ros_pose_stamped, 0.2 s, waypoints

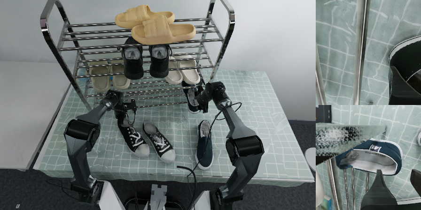R 426 -199 175, 32 8 -94, -92 -22 -33, 48. L 376 220 59, 7 3 -100, -96 -27 -8, 12. Camera -113 10 907, 57 1 -82, 5 -100 3
right_pose: {position: {x: 0.4258, y: -0.1992, z: 0.1753}, orientation: {x: -0.774, y: 0.610, z: -0.103, w: 0.134}}
right_gripper: {position: 0.0477}
left_pose: {position: {x: 0.3760, y: 0.2200, z: 0.0589}, orientation: {x: -0.798, y: 0.601, z: -0.018, w: 0.036}}
left_gripper: {position: 0.0118}

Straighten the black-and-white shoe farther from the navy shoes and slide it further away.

right_pose: {position: {x: 0.4257, y: -0.1996, z: 0.1753}, orientation: {x: -0.774, y: 0.610, z: -0.105, w: 0.134}}
right_gripper: {position: 0.0480}
left_pose: {position: {x: 0.3742, y: 0.2182, z: 0.0637}, orientation: {x: -0.781, y: 0.624, z: -0.021, w: 0.021}}
left_gripper: {position: 0.0000}
